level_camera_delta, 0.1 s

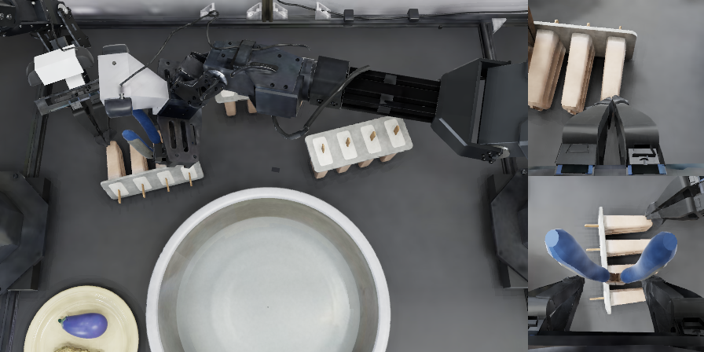R -166 644 265, -56 82 -9, -15 1 99, 58. L -277 743 304, 29 58 -76, -93 -1 -37, 0. Camera 795, -1 95 30, 100 1 0

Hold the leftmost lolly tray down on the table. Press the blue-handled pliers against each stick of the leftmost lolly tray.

R496491479500498502460 L500500500
